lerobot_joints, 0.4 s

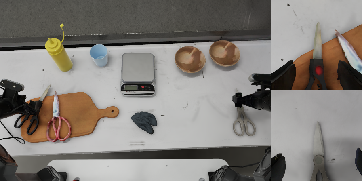R joints -35 83 -43 28 35 -52, 289 -419 86, 43 0 -90, -1 -100 0, 98. L joints 43 90 -42 -50 43 99, 290 405 79, 52 -19 -83, -36 -93 -1, 59. Camera -3 -4 863, 39 1 -92, -1 -100 -1
{"right_j1.pos": -34.6, "right_j2.pos": 83.4, "right_j3.pos": -43.5, "right_j4.pos": 27.8, "right_j5.pos": 34.5, "right_j6.pos": -52.2, "right_grip.pos": 99, "left_j1.pos": 42.6, "left_j2.pos": 89.6, "left_j3.pos": -41.8, "left_j4.pos": -50.0, "left_j5.pos": 42.9, "left_j6.pos": 98.8, "left_grip.pos": 59}

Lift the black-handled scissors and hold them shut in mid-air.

{"right_j1.pos": -34.6, "right_j2.pos": 83.4, "right_j3.pos": -43.5, "right_j4.pos": 27.8, "right_j5.pos": 34.5, "right_j6.pos": -52.2, "right_grip.pos": 100, "left_j1.pos": 41.5, "left_j2.pos": 94.5, "left_j3.pos": -37.7, "left_j4.pos": -59.6, "left_j5.pos": 36.7, "left_j6.pos": 108.4, "left_grip.pos": 61}
